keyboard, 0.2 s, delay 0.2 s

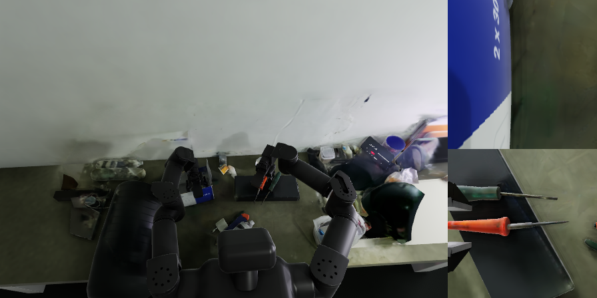R 175 1161 632, 4 100 7, -87 0 49, 37. L -171 1265 618, 2 100 -6, -97 0 -23, 73. Camera 1290, -2 82 57, 100 2 0

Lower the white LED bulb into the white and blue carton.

-
